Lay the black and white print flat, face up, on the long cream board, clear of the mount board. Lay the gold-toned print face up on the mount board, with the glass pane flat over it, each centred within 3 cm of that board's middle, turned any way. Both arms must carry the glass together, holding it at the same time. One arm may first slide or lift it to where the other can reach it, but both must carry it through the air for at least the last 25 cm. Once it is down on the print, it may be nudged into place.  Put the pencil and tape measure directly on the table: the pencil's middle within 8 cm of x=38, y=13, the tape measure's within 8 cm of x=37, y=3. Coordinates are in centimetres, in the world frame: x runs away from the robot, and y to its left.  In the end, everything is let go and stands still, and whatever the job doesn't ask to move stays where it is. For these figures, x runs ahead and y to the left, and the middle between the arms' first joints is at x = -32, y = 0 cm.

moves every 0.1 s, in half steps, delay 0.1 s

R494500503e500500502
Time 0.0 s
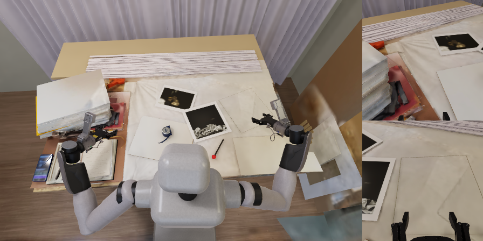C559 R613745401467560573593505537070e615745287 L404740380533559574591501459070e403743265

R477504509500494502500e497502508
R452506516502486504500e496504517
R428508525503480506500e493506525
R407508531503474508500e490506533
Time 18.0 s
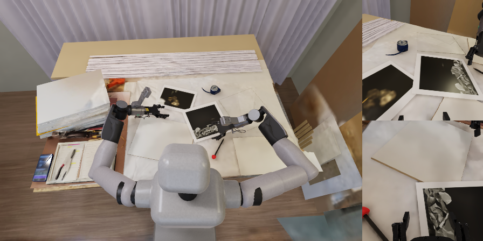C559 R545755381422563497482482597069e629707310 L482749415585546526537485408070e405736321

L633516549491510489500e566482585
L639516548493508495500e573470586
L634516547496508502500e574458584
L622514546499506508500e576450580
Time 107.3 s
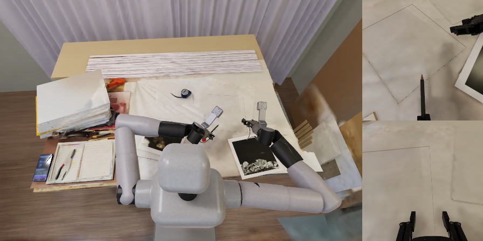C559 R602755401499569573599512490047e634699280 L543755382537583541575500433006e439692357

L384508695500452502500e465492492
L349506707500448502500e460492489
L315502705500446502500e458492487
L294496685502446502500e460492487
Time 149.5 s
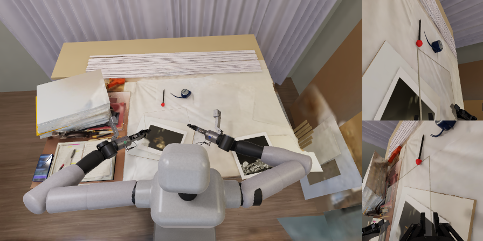C559 R512753392431542559557581509013e627706316 L456752381566545560551414509016e382682278

R471504489500492500500e491520511 L490506483
R471510489500490502500e489524509 L490512481500496500500
R468514488498490502500 L490516481
R470514487498492502500 L490514483500496500490e502500484
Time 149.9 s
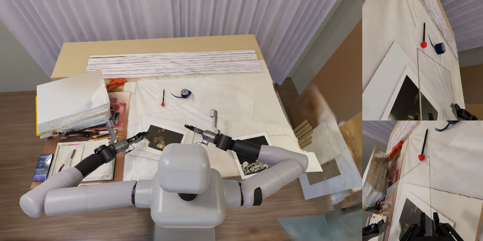C559 R508755391429542556558581512013e625709318 L452754378563546562551415511016e383678276

R472510487500492502500 L490510485e502504482
R474508487500492502500 L492508487500498500504
R477506489500494500500 L495504491
R479508490 L497506490500500502500
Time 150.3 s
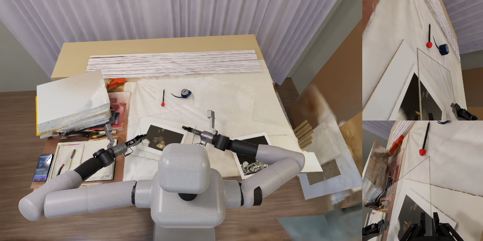C559 R505757390427542554557581514013e623711320 L450757376562546564550415513016e384678273

R481510490e492520503 L499508492502500502490
R483510490498494502500e494520501 L501510492
R483510490498494502500 L501510492500500500504
R485508490 L501508494e499512492
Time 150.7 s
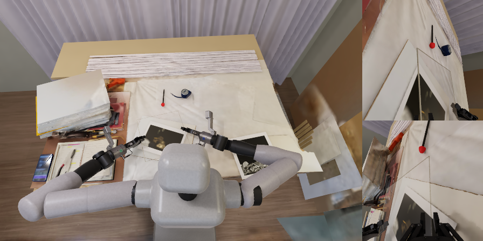C559 R503759390427543553558580515013e622713321 L448759375560546565551415513017e384678273

R485506490 L502506496500500500490e499514490
R485504492 L502504498
R485504492 L502504498502500500504
R485504490498496502500 L502504498
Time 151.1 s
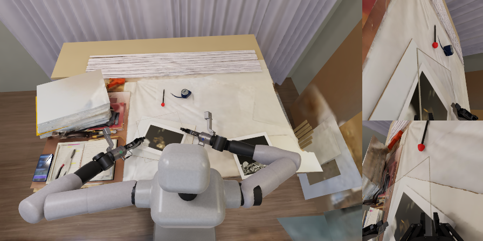C559 R502761390427543553558580515013e621714322 L447761374560546566551415514017e384679272

R485504490 L502504498500502500490
R487506489 L502504498
R487506489 L504506498502502500504
R487506489500496502500e496516498 L504506498
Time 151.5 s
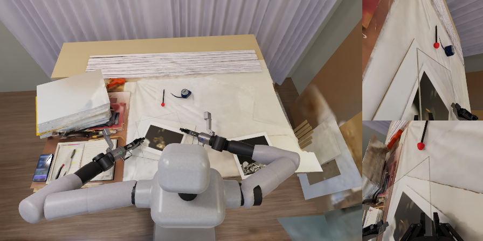C559 R501762390426543552558580515013e621715322 L447762373559546566551415514017e384679272

R487506491e496516496 L504506498500502500490
R489506491 L506504499e497514494
R491506491 L506504499500502500504e497516494
R491502491 L506502501
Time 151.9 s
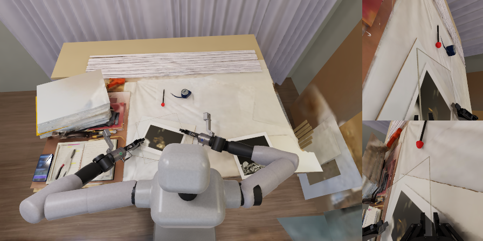C559 R501764390426543552558580516013e621716322 L446763373559547566551415515017e383680272

R489500491 L506502499502502500490
R489498491 L506500499
R489498491 L504498502502502500504
R489498491 L506496501
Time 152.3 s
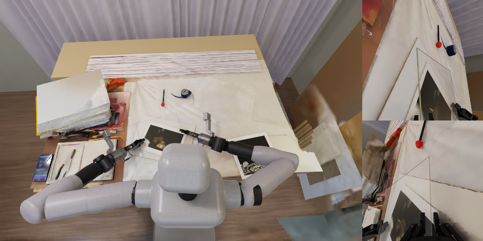C559 R501764390426543552558580516013e621717322 L447764373559546566550415515017e383681272

R489498491 L506496501500502500490
R489498491 L506496499
R489496491 L506496501502502500504
R489496491 L506496501
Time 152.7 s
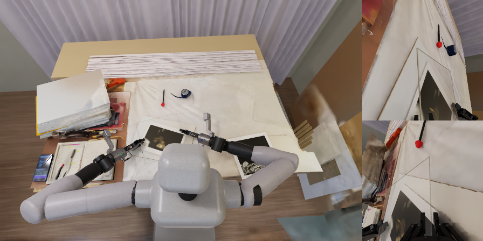C559 R501765390426543552558580516013e621717322 L447764373559547566550415515017e383681272

R489496491 L506496501502502500490
R489496491 L506496501
R489496491 L506496501502502500504
R489496491 L506496501
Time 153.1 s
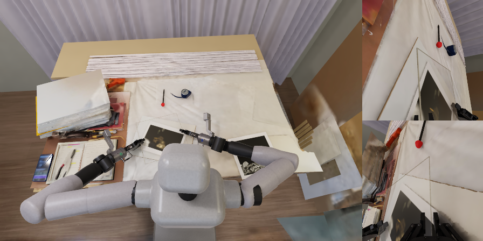C559 R501765390426543552558580516013e621717322 L447764373559547566550415515017e383681272

R489496491 L506496501502502500490
R491494491498496502514 L504494500502502500514
R493490493498496502513 L502494500502502500509
R500492496500498502508 L496494498502502500507
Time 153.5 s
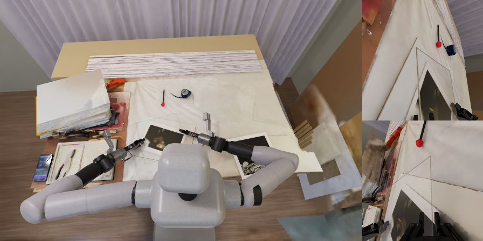C559 R500764389425543551557580516021e621717322 L447764373560546566550415514022e383681272

R508498501 L486498500
R512500501 L480500500
R517502504 L476502501
R517502506 L476502501
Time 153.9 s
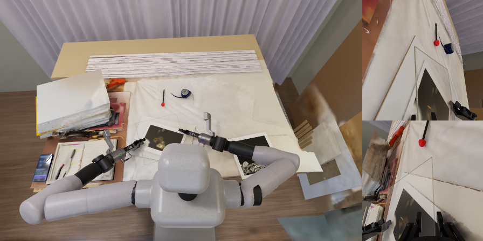C559 R501763389424542550556581517026e621716321 L447763372561545565549414513026e383681271

R517502506 L476502499
R519506508 L476502499e504502483
R521506508 L474502499e504504483
R523506509 L472498503
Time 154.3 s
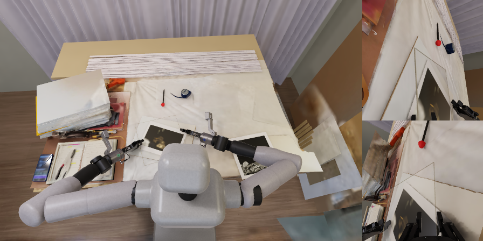C559 R503763389424541550556581518026e623715319 L444764371561545565549414514026e384680269

R523506509 L470498503
R525502511 L470494502
R525496509 L470490502
R521486510 L474480503
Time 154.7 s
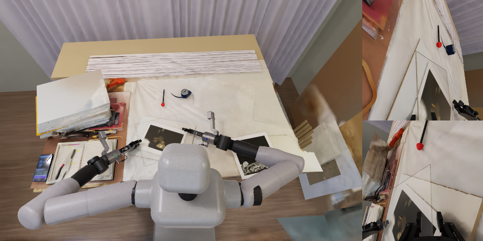C559 R507762390424542550556581518026e624714318 L441763370561545565549414514026e385680267

R517480506 L476472503
R513480505 L480474502
R513480505e507500487 L482474504
R511478505e505500489 L486472504e509502471
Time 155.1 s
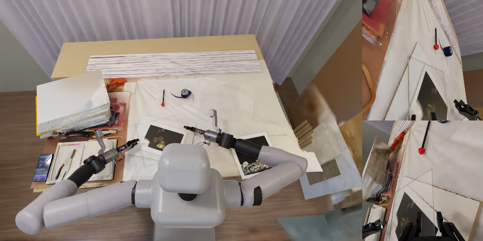C559 R509757391424542550556581518026e625712316 L439758369561545565549414514026e386678264

R508478503 L484468504e510504469
R508486501 L487474506
R506492503 L487488506
R506502501 L490496503
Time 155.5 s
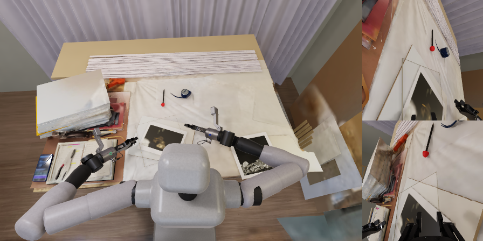C559 R509753392424541550556581518026e626711315 L438754369561545565549414513026e388678260

R506506501 L490498503
R506506501 L491498505
R504506502 L489500505
R504506502 L490500503
R504506502 L490500503
R504506502 L490500503
R504506502 L490500503
R504504502 L490500503
R504504502 L490500503
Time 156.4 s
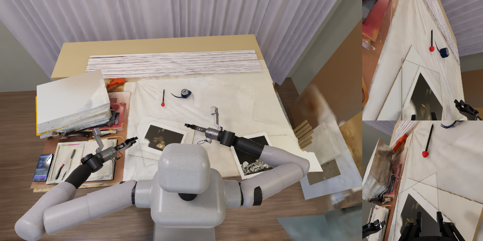C559 R510753392424542550556581517026e626711314 L438753369561545565550414513026e388677260

R504504502 L492500503
R502504502 L496500502
R502502500
hold
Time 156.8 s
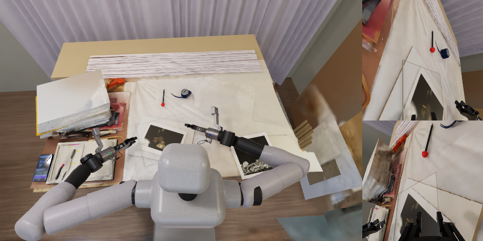C559 R510753392424542550556581517026e626711314 L437753370560546566550414513026e388677260

hold
hold
hold
hold
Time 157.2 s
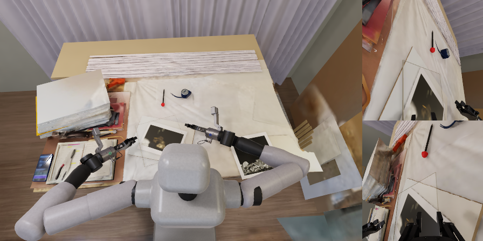C559 R510753392425542550556581517026e626711314 L437753370560546566550415513026e388677260

hold
hold
hold
hold
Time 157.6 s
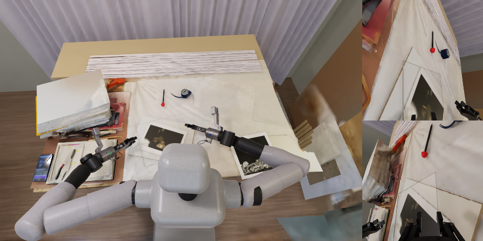C559 R510753392425542550556581517026e626711314 L437753370560546566550415513026e388677260

hold
hold
hold
hold
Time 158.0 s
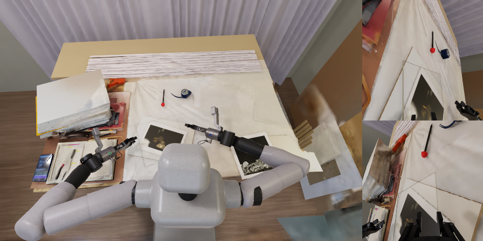C559 R510753392425542550556581517026e626711314 L437753370560546566550415513026e388677260

done
